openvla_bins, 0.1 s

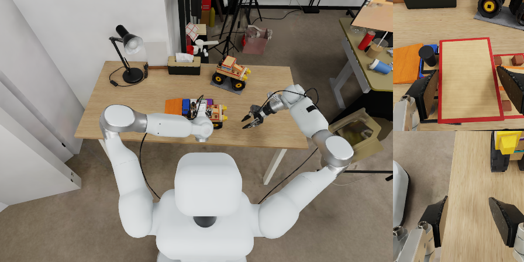R 257 -37 1254, -64 44 63, -3 -83 55, 47. L 30 -125 1256, 2 -35 94, 100 -1 -2, 63. Camera 1177, -1 -55 -84

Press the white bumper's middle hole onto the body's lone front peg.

128 128 128 128 128 128 122 128 123 132 131 128 128 132
